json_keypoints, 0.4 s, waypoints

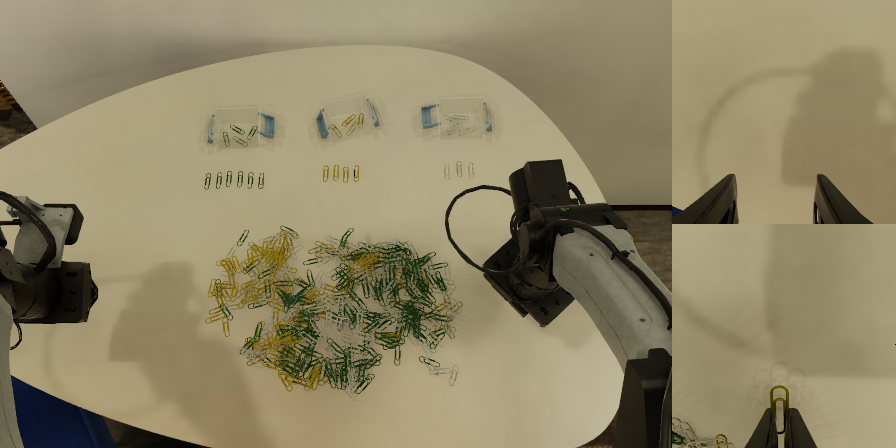R 293 -203 43, 10 1 -99, -74 -66 -8, 7. L 265 349 129, 33 -1 -94, 0 -100 0, 40. Camera 3 -5 853, 44 4 -90, 2 -100 -4
{"right": {"points": [281.0, -204.0, 162.2, 303.4, -193.8, 44.0, 283.1, -211.8, 41.7]}, "left": {"points": [225.5, 349.2, 242.7, 264.9, 318.8, 129.5, 265.1, 378.4, 129.2]}}

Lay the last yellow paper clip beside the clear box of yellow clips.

{"right": {"points": [281.4, -205.3, 171.7, 303.6, -195.1, 53.4, 283.9, -212.5, 51.2]}, "left": {"points": [226.3, 350.1, 242.6, 264.4, 318.8, 129.2, 265.0, 378.7, 128.7]}}
